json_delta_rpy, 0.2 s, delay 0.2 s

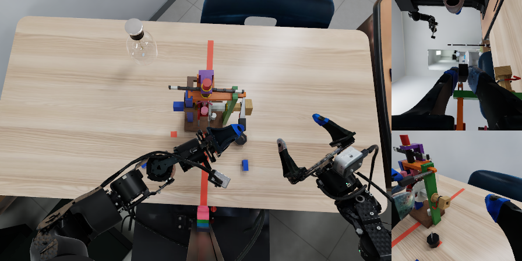R 276 -198 230, 81 59 0, 59 -81 -1, 92. L 272 -76 215, 49 -87 3, 2 -3 -100, 11. Camera 143 19 762, 22 1 -98, 6 -100 0

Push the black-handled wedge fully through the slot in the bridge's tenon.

{"right": {"grip": 1.00}, "left": {"position": {"x": -0.7, "y": -0.2, "z": 0.0}, "grip": 0.00}}
